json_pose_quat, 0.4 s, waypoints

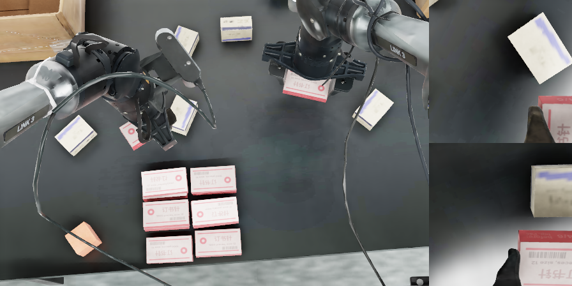R 344 -125 63, 0 0 -100, -29 -96 0, 67. L 289 106 86, 8 -12 -99, -85 -53 0, 38. Camera -3 -1 853, 31 3 -95, -3 -100 -4
{"right": {"position": [0.344, -0.125, 0.063], "rotation": [0.001, 0.989, -0.145, 0.000], "gripper": 0.067}, "left": {"position": [0.289, 0.106, 0.086], "rotation": [0.035, 0.872, -0.485, 0.064], "gripper": 0.038}}

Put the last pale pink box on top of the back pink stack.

{"right": {"position": [0.344, -0.125, 0.062], "rotation": [0.000, 0.989, -0.145, 0.000], "gripper": 0.061}, "left": {"position": [0.216, 0.084, 0.091], "rotation": [0.049, 0.743, -0.665, 0.055], "gripper": 0.031}}
